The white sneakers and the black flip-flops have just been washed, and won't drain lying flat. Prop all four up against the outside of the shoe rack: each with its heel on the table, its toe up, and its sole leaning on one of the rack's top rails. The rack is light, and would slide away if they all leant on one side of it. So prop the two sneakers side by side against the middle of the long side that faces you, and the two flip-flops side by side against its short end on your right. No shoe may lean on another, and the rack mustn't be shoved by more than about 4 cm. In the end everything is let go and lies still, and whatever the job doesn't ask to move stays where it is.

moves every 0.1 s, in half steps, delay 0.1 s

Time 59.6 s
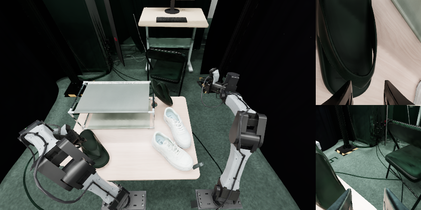C551 R564646415432519570572505569035 L398675324530589533566455560035

R511424491511508497500 L521516506500504487500
R509428490512506495500 L522514504500504487500
R507430492512504495500 L522512504500504487500
R505430491512504495500 L522512504500504487500
R505430491514504496500 L522512502499504489500
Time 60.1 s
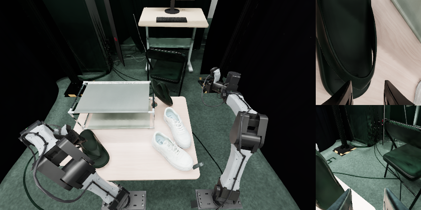C551 R565644415433520572574505567035 L398675325531589533566454560035

R505438491511504497500 L520510502499502489500
R504460493509502498500 L515506500498502493500
R504488499 L508500500
R501510502 L505498497
R501516504
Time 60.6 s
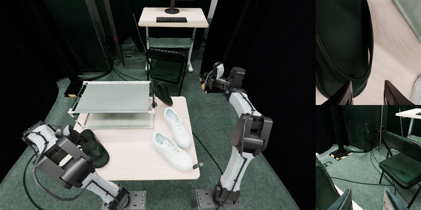C551 R566634413435516574575499566035 L401677325536588532565452559035

R499516504
R499514504
R499514504
R499514502
R499514502
R499514502
R499514502
R499514502
R499512502
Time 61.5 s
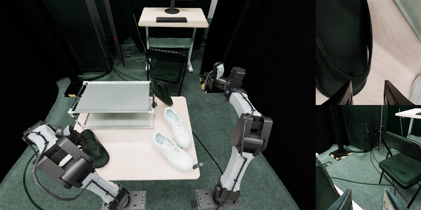C551 R566634414435516574575500566035 L401677325536588532564452559035

R499510502
R499508502
R498504499
hold
hold
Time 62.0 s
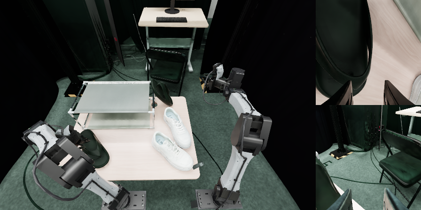C551 R566636414435516574575500566035 L401677325536588532564452559035

R500496500
R500496500
R500496500 L509524513
R500496500 L520548523
L524554524
R500496500 L522558525
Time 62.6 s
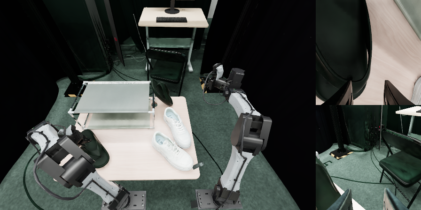C551 R566636414435516574575501566035 L403681326537588531565452559035

R498496499 L511550526
R500496500 L510550524
L510546522502498501500
R500496500 L507540519
L506536514
